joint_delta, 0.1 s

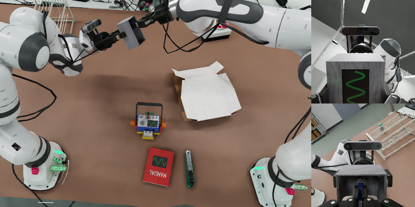R joints 4 33 52 -91 36 153 -47, 491 136 400, -3 87 -50, 87 -23 -44, 8. L joints -35 25 23 -131 -121 61 118, 484 165 369, 2 -87 50, -87 23 44, 73. Camera -200 1 1110, 43 3 -90, 8 -100 1

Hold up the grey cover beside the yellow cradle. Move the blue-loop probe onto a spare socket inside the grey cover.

R516511490512490504508492 L500500500500500500500460
